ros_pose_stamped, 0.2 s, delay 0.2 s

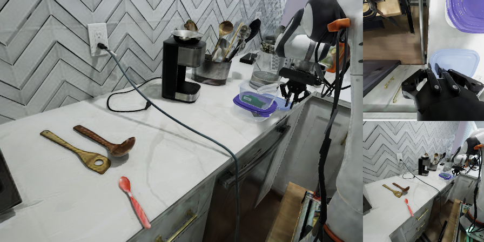R 264 -548 16, -1 1 -100, 99 -15 -1, 19. Camera 157 518 471, 46 -71 -53, -81 -58 7
pose: {position: {x: 0.2641, y: -0.5477, z: 0.0162}, orientation: {x: -0.758, y: -0.652, z: -0.001, w: 0.008}}
gripper: {position: 0.0193}

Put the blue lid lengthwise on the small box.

pose: {position: {x: 0.2623, y: -0.5450, z: 0.0351}, orientation: {x: -0.759, y: -0.651, z: 0.000, w: 0.004}}
gripper: {position: 0.0002}
